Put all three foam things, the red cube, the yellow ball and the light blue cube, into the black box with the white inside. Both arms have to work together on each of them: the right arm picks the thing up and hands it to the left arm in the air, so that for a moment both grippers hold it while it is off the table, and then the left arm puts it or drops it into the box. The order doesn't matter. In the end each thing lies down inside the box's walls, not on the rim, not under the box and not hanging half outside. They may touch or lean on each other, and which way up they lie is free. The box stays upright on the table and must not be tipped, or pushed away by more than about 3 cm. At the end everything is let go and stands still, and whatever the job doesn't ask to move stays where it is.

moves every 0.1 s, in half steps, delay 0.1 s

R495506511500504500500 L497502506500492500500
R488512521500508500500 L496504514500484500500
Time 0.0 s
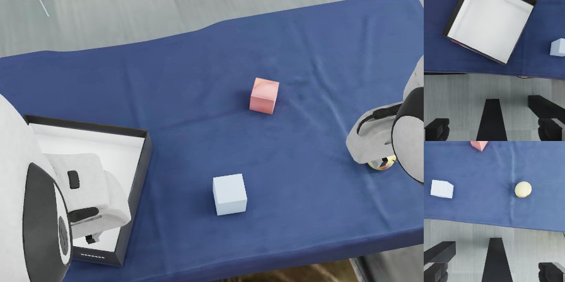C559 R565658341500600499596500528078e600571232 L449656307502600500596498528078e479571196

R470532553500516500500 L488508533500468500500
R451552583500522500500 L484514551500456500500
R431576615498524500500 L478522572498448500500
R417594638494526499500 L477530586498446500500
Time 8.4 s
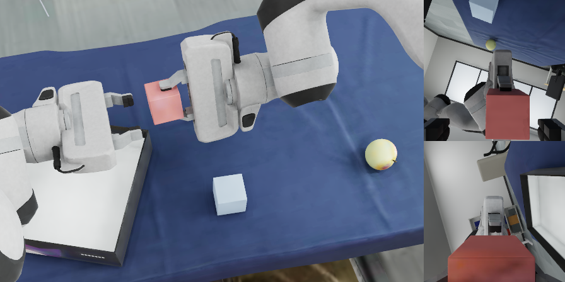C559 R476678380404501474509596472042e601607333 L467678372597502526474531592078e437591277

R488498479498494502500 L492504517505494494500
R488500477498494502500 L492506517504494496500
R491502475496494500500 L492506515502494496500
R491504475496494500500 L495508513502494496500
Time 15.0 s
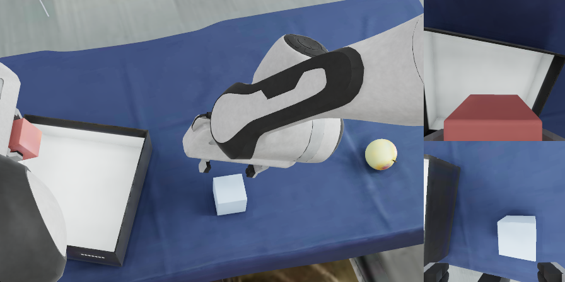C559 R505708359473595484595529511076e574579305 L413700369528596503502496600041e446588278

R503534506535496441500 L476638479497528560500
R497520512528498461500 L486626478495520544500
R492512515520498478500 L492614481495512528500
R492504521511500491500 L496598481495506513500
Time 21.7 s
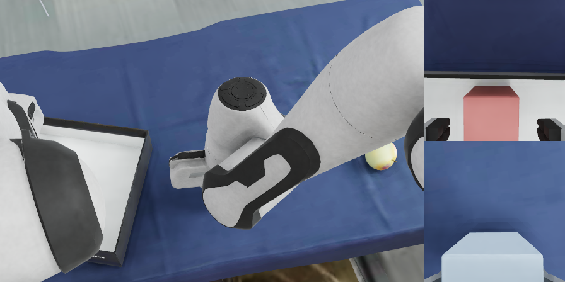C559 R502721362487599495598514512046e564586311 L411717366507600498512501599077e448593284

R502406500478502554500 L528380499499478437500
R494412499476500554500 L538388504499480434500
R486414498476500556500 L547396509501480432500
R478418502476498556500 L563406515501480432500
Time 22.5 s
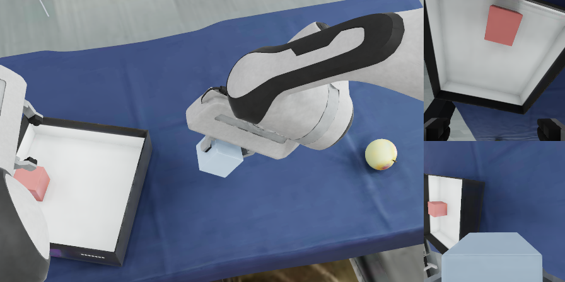C559 R499696366439577479578562500046e592583314 L427688366566576502489506599077e442586275

R436430533474502570500 L600446521499474434500
R432432537474502572500 L602458521497474433500
R429432539474502572500 L604470521497474433500
R425436540474502574500 L602480521497472431500
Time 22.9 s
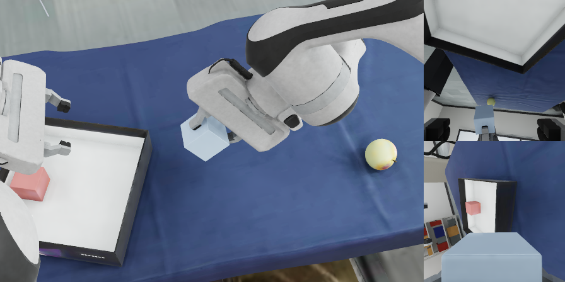C559 R493689370422558474561579491046e600590320 L441681368584554509482512598077e441587274

R421438540474504574500 L600486525497472431500
R424444536476504574500 L590492524497472431500
R426448532476506574500 L580492525495472431500
R437456525479506566500 L562494525496476441500
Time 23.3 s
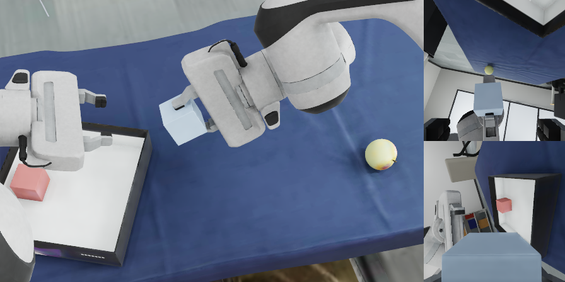C559 R482683375408527470534592479046e607605330 L459679371596521520475524594077e439589276

R445462522482506558500 L546494523499478450500
R458468518487504543500 L528494521501484468500
R466468512493502531500 L516492518502488480500
R475468511498502522500 L504492515505492489500
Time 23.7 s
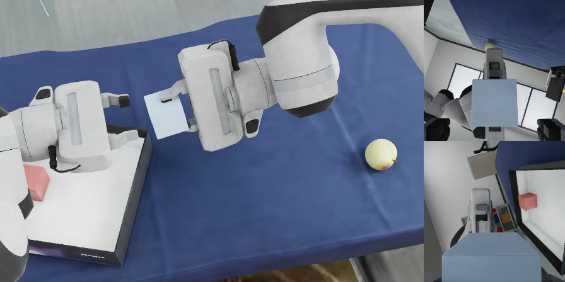C559 R477682376405507470516594471046e610617336 L466679373597504526474531592077e437592278

R481466508500502516500 L499490512505492492500
R485468508500502514500 L495492511505492494500
R489470507501502512500 L493494511505494494500
R489472507501502512500 L495494510505494494500
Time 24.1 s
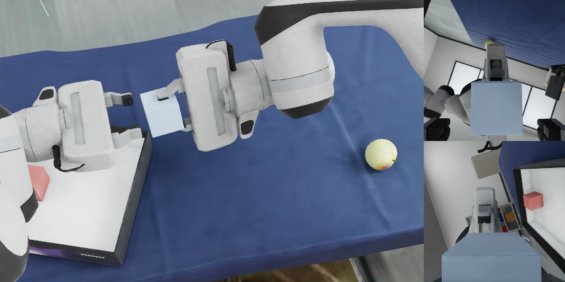C559 R476681376405505471514595471046e610619337 L467679373596503526474531591077e437592278

R489474507501500512500 L495494510505494494500
R491478505501500510500 L495496508505494494500
R494486503501500508500 L497498506504496496500
R498494502
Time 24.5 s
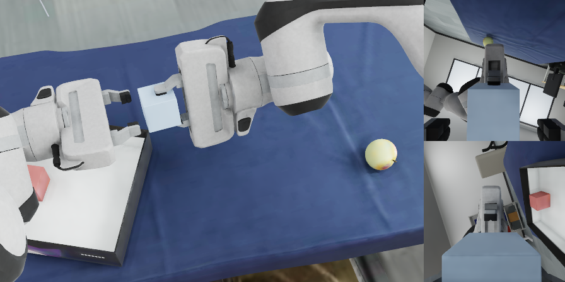C559 R475678377404501471510595471046e610619337 L466678374596501529472531591077e436592278

hold
hold
hold
hold
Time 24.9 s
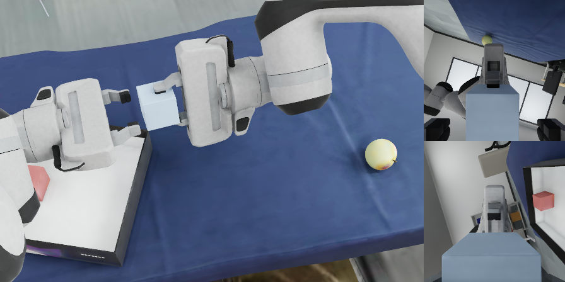C559 R475678377404499471508595471046e610620337 L466678374596500529472530591077e436593278

L519498506
L541498513
L558500518
L566504521
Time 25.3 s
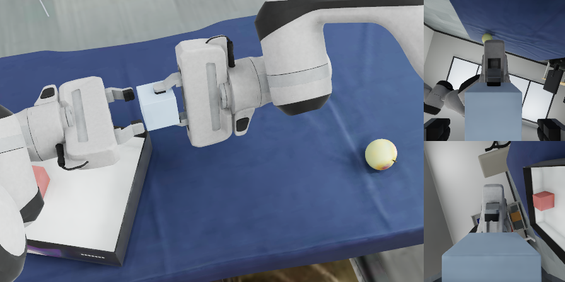C559 R475678377404499471508595471046e610620337 L469677375596497529473530592077e437593278

L556510518
L543510515497500506500
L523510511497498506495
L509510507497498506495
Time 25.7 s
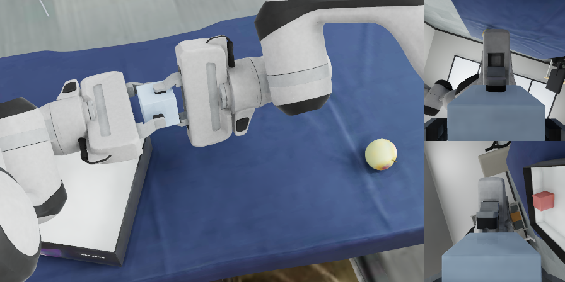C559 R475678377404499471508595471046e610620337 L477677377596497528474530592074e439593280

L503510506497498508495
L504510504497498508495
L504510504497498506495
L504510504497498506495
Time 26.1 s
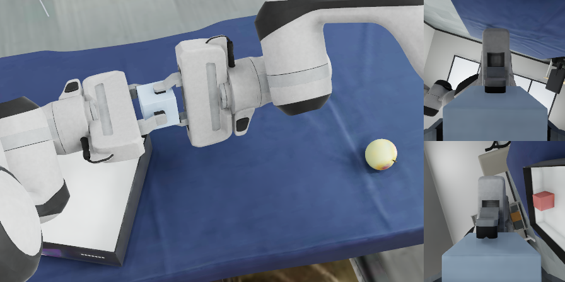C559 R475678377404499471508595471046e610620337 L477677377596497528474530592060e439593280

L504508502497498506495
L504506502500500504495
L502502500500500504495
L500500500500500502495
